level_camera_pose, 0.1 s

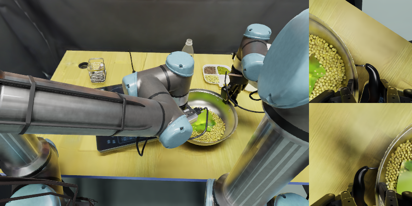R 333 619 583, 0 100 0, -85 0 -53, 49. L 72 621 423, 0 100 0, -85 0 -53, 50. Camera 723, 1 74 67, 100 -1 0
R583655396500600500415500447049 L518655356500600500415500447050

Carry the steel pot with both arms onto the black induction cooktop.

R583652396500600500415500447009 L518652356500600500415500447010
